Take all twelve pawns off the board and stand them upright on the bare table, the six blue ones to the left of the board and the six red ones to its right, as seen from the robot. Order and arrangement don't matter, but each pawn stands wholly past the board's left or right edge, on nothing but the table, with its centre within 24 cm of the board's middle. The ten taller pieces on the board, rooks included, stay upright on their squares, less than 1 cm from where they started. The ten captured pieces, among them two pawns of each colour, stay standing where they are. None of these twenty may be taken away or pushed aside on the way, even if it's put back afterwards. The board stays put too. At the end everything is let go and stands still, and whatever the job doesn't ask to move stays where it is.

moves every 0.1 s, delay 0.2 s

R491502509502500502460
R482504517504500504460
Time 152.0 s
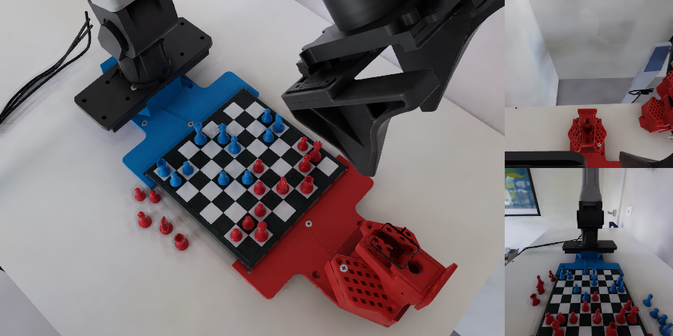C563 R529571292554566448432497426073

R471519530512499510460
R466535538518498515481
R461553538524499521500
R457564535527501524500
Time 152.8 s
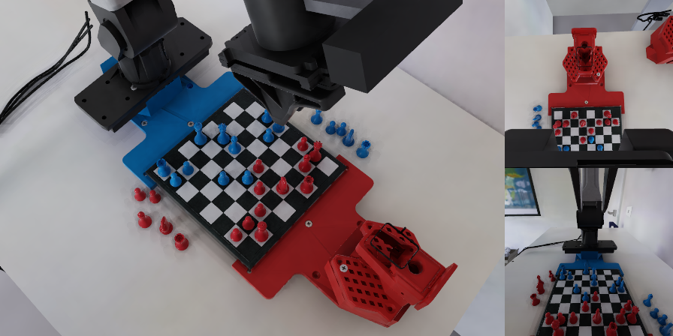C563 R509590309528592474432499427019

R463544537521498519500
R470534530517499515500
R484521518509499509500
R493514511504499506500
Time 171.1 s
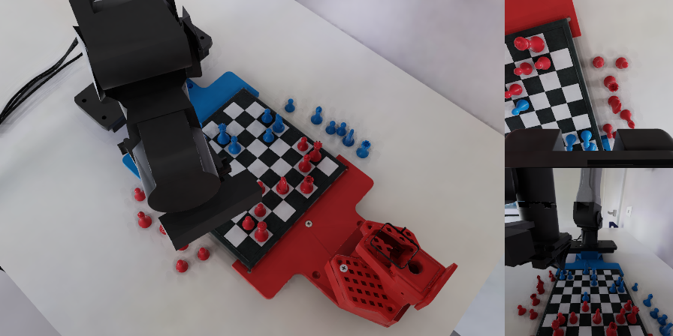C563 R477627313502600495417499445013

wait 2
R501504499501499500500
R501509500503498501500
R501512501505498502500
R500512502505499502500
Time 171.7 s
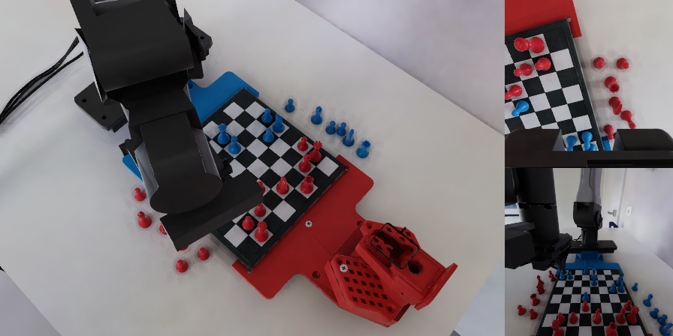C563 R478627313502600496417499445013

R500508501
R499505500
R499502500
hold
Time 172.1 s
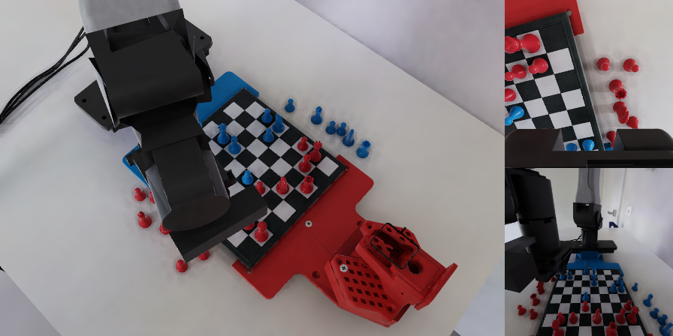C563 R478631313500600500417500444013

hold
hold
R499501500500500500486
R500500500500500500486
R499489501496500499495
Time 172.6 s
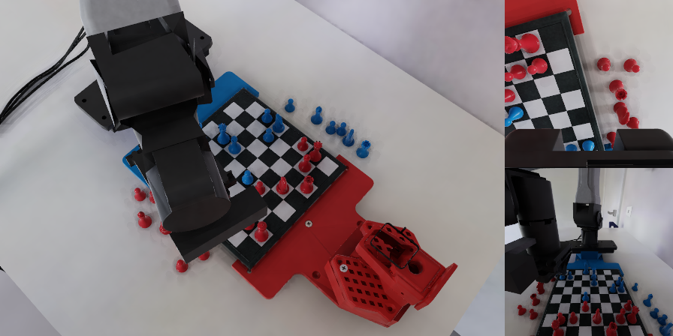C563 R478631313500600500417500444009

R500477501492501497495
R506458495489504495495
R512447488488508494495
R526464508494511495495
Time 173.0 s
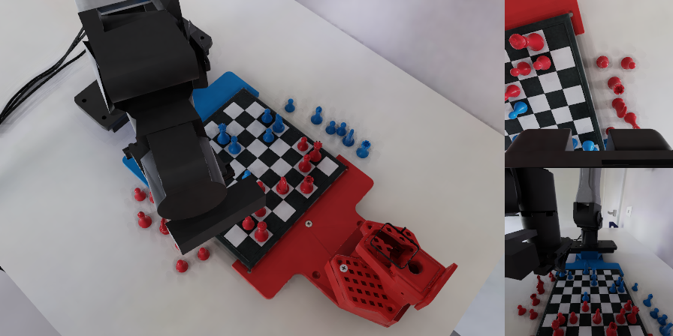C563 R477627314502600497417500444005

R537484531498513496495
R544497555505513498495
R547501563507514499495
R560497557505513498495
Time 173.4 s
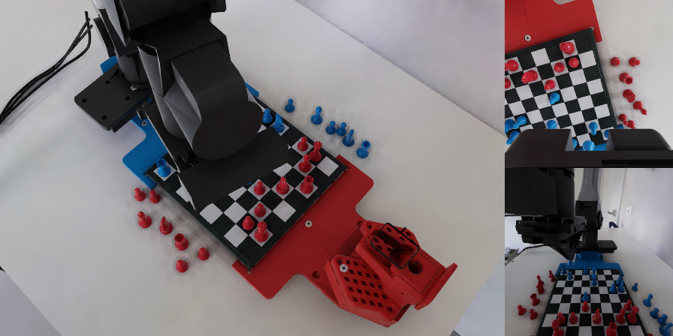C563 R486618320505600492415500447005

R572492550503512496495
R559515548503509500495
R545537547502505502495
R518543536503503505495
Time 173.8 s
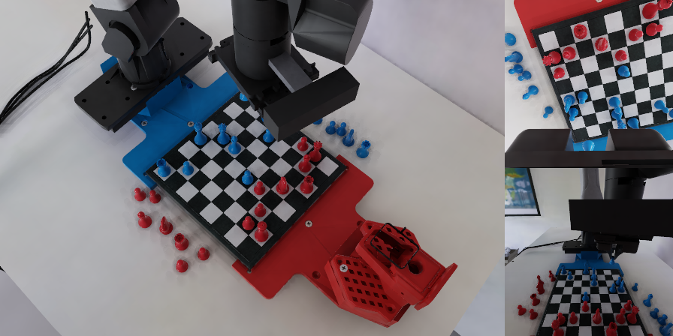C563 R504620340504600499416502445005

R501538521502501506495
R499521508501501503495
R501511503
R500503501
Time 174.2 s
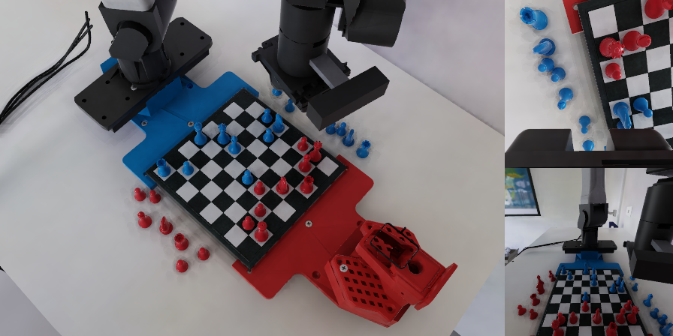C563 R512633350501600500417501444005

R500501501
hold
hold
hold
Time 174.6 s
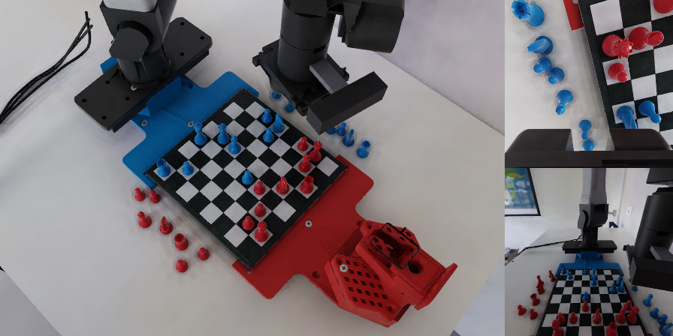C563 R512635351500600500417500444005

R501499501500500499518
R501499501500500499518
R501486501500501495516
R502473501499502491500
R511453491498513488500
R519441481498523487500
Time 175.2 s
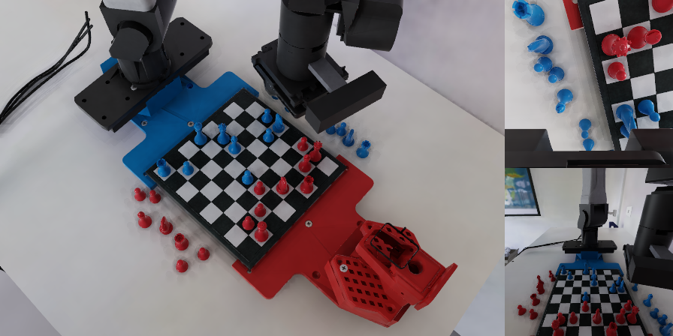C563 R512633351502600500417502445024

R511459473500539492500
R500480470501549496500
R489496469504555501500
R488500469504556501500
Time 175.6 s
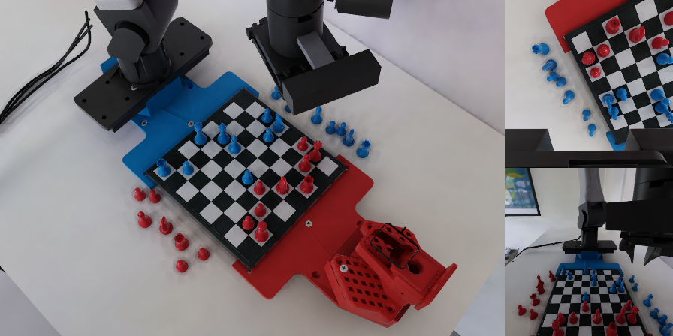C563 R513620345510599497406509468023

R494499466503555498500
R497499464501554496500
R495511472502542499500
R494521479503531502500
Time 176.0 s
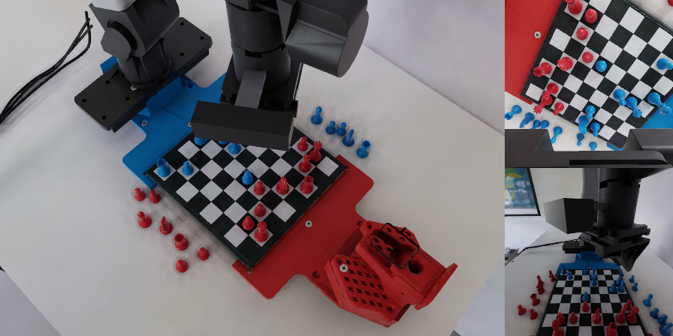C563 R509620333507600495404508526023

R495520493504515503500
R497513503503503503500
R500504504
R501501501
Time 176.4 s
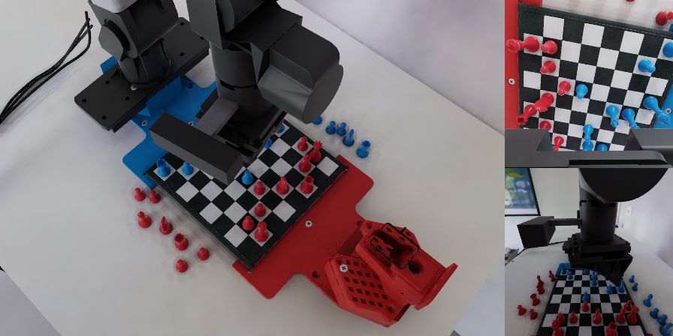C563 R508626328505600496415506553023

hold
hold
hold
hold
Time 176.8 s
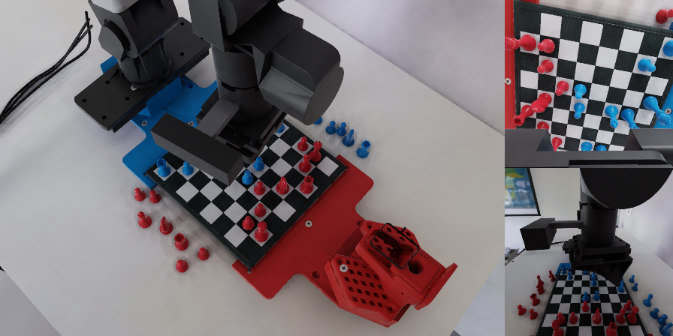C563 R508626328504600496415506552023

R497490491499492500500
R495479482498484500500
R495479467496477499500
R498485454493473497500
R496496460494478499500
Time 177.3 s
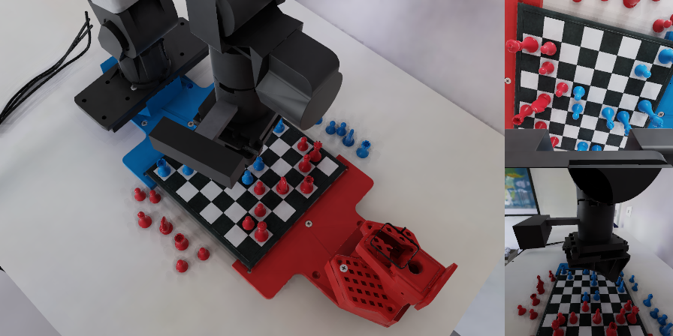C563 R506624326503600497411504546023

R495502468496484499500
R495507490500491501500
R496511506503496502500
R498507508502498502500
